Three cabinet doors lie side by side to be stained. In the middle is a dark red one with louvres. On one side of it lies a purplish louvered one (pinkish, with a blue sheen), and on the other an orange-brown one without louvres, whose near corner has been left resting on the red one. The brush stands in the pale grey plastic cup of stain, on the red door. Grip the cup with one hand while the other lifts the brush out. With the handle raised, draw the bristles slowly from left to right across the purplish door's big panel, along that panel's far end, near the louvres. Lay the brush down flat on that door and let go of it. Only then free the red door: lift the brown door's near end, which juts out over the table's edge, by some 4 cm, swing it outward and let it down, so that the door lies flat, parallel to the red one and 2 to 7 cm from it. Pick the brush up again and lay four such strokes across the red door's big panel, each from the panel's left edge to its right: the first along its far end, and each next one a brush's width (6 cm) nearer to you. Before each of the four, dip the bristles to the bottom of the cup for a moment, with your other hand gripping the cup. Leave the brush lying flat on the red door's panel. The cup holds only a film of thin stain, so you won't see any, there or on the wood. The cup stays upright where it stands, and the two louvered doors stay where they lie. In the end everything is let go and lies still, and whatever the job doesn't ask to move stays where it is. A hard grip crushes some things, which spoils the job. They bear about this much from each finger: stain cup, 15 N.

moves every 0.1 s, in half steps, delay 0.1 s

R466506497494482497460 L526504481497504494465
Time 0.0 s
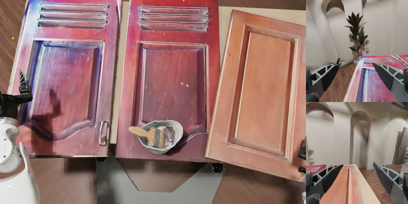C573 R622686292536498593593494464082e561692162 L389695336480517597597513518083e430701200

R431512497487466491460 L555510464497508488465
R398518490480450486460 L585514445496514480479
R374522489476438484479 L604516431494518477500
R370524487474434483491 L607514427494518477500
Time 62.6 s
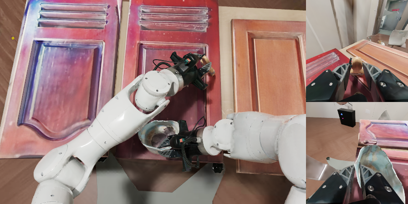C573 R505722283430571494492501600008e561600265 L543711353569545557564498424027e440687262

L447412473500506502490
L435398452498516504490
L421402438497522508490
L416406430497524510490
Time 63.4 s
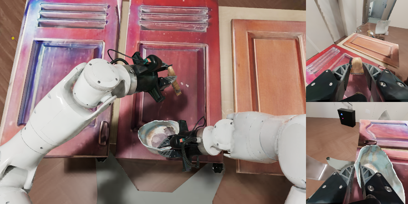C573 R505722283430571494492501600008e561600265 L511684330572561534544497410027e409670258

L431438413499520512490
L451454396499514506490
L475472376500510502490
L489484368504506500490e439442412
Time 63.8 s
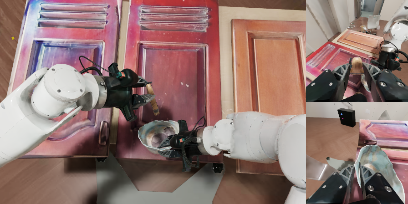C573 R505722283430571494492501600008e561600265 L497674311571567524534497406027e393655249

L502534403e456450428
L506582445
L515614468
L520622482
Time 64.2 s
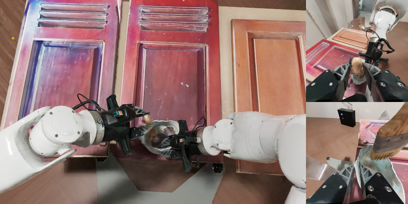C573 R505722283430571494492501600008e561600265 L497683295571567523533498406027e386648237

L500500500500500500490
L500500500500500500490
L513504511510502495490
L508490503
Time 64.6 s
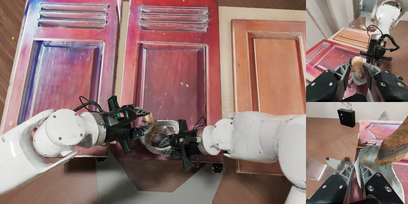C573 R505722283429571494492501600008e561600265 L497686297571566526534501406027e386649236

L506486499
L506490499
L506490499
L502478484493504507490
L501466466483506514490
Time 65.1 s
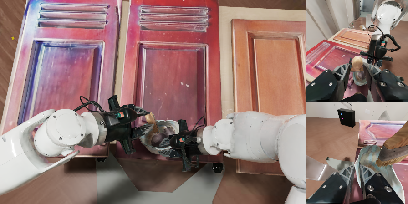C573 R505722283429571494492501600008e561600265 L497686297570567525534500406027e386650237

L510498479493506507490
L516542494
L513574493e502506498
L510584495e502508500
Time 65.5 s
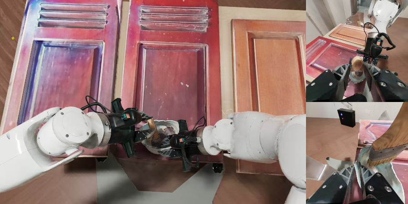C573 R505722283430571494492501600008e561600265 L498689294568571520531498405028e388652240

L510580495
L512574497
L510554495
L508536497
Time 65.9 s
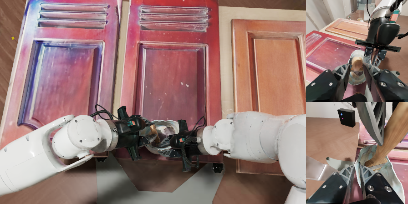C573 R505722283430571494492501600008e561600265 L500705293567572520531497405027e389655240

L506520499
L506512499
L506502499
hold
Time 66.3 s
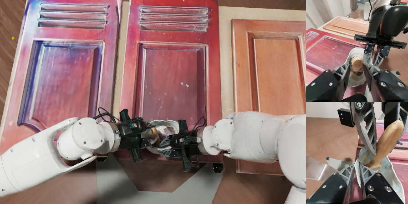C573 R505722283430571494492501600008e561600265 L501709293567572519531497405027e389657240

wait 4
L496464502
L492432503
L488390503
L488368497
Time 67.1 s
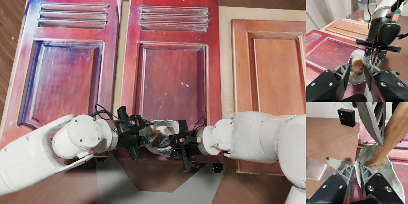C573 R505722283430571494492501600008e561600265 L499701293567572520532496405027e388654240

L486358501
L486360501
L481406548505492493490
L477448593507482487490
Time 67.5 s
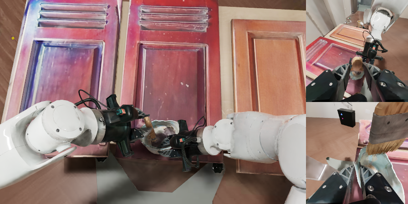C573 R505722283430571494492501600008e561600265 L496675295567571521532497405027e387648241

L469490612505476485490e500492502
L468508616506474483490e500496504
L454552605503476488490
L451576589501480490490
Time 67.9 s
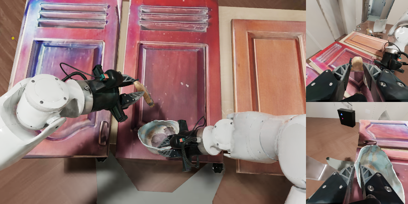C573 R505722283430571494492501600008e561600265 L490673318569562537548498412027e387647242

L449596576499484490490
L451598573501484490490
L454600565499486492490
L460594560499488492490
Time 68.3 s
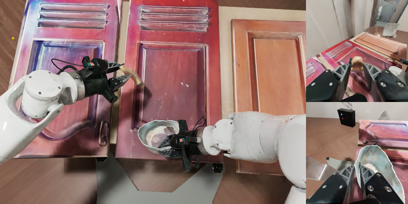C573 R505722283430571494492501600008e561600265 L479691335568556547559497419027e388652241

L482578536497492494490
L499566512
L506540503
L502526502
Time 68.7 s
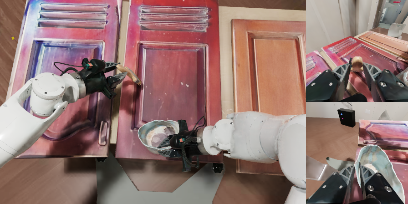C573 R505722283430571494492501600008e561600265 L476706342567554550562495422027e391657243

L504510500
L504502498
hold
hold
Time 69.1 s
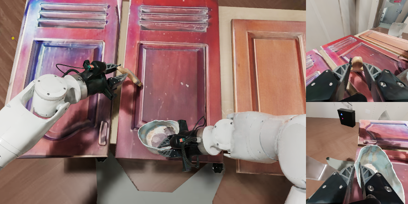C573 R505722283430571494492501600008e561600265 L476709342567555550562495422027e392659244

hold
L508510499
L512522497498500500490
L519524494
L524514498
L530506497
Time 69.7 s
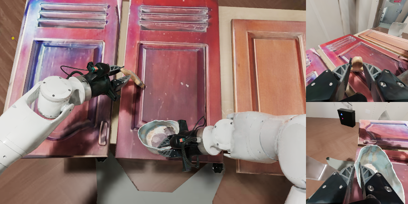C573 R505722283430571494492501600008e561600265 L479712342567555550562494422027e393660245

L534502497
L536502494
L536504494
L536504494
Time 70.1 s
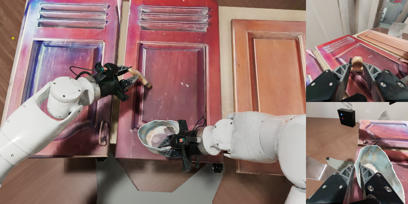C573 R505722283430571494492501600008e561600265 L485712342567554550563494422027e395663247

L535502492
L535502492
L536504494
L536504494
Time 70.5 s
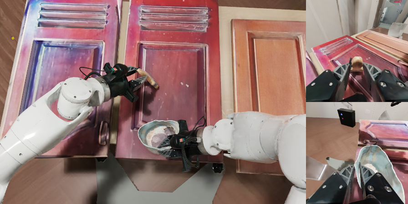C573 R505722283430571494492501600008e561600265 L492712342567555550563494422027e398666249

L536502494
L536502494
L536504494
L534504495e521524508
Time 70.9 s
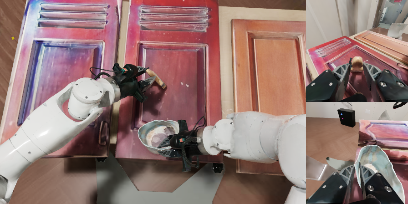C573 R505722283430571494492501600008e561600265 L499712341567554550563494422027e401668252

L534504495e523524506
L534502495
L534502495
L534502495
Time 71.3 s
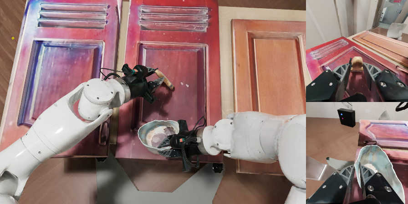C573 R505722283430571494492501600008e561600265 L506712341567554550563494422027e405672253

L534502495
L532504497
L532502499
L532502499
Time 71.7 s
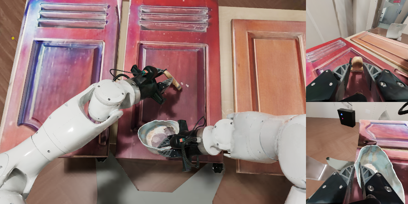C573 R505722283430571494492501600008e561600265 L513712340567554550562494422027e410675256

L532502497
L532502497
L532504497
L532502497
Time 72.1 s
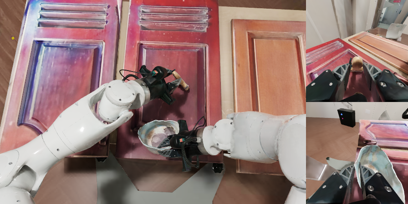C573 R505722283430571494492501600008e561600265 L519712339567554550562494422027e414677258

L532502497
L534504499
L534504499
L532502497
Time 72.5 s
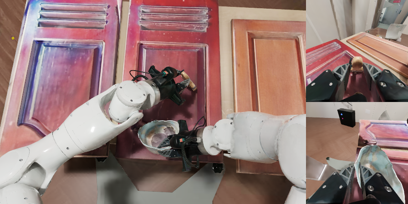C573 R505722283430571494492501600008e561600265 L526712339568554550562494422027e419679260

L532502497
L532502497
L532504497
L532504499
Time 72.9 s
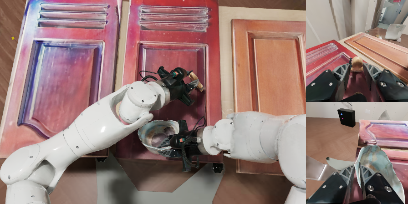C573 R505722283430571494492501600008e561600265 L533712339568554550562494422027e424680262

L532504499
L530504497
L530502497
L518502498
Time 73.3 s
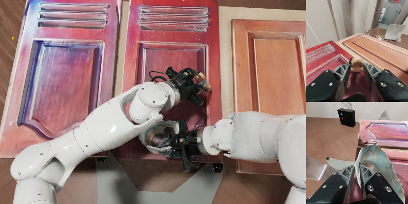C573 R505722283430571494492501600008e561600265 L540712338568554550562494422027e429682263

L506504499
L498502502
hold
L498504500
L498504500
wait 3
L476472498
L451442497
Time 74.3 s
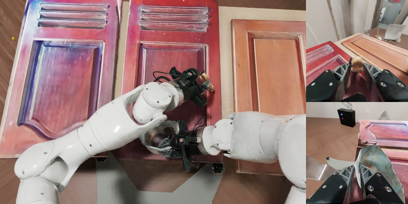C573 R505722283430571494492501600008e561600265 L541712338567555549562494422027e430681264

L426410485500508504490
L412394469499518506490
L405392455497524508490
L402400448495528513490
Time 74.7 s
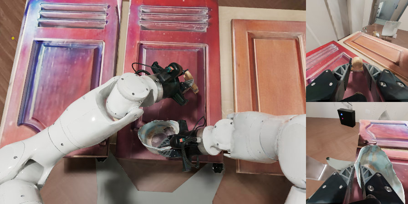C573 R505722283430571494492501600008e561600265 L524697333567561542556495417027e416672263

L402404444495530515490e408384485
L400406446495528515490e415378476
L414428428495522513490
L435446412497518510490
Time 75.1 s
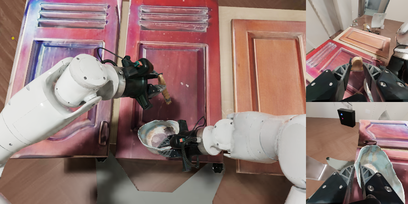C573 R505722283430571494492501600008e561600265 L503680321567570525539495408027e399652258

L466472387498512504490
L488486381
L500500398e464468439
L500498426e475466456
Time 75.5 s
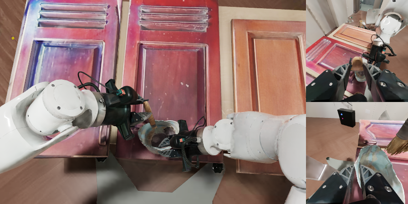C573 R505722283430571494492501600008e561600265 L496675300566573520534495406027e389645246

L500500462
L503498486
L504494496
L504494496
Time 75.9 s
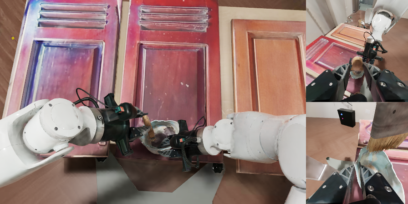C573 R505722283430571494492501600008e561600265 L495676293565573520534495406027e386641241

L504496496
L506496495
L504496496
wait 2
L506534499
L510570499
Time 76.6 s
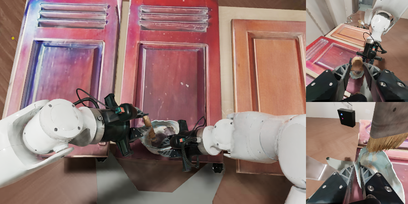C573 R505722283430571494492501600008e561600265 L496676293566572520533496406027e386642241

L511604493
L513612493
L513610491
L510604495
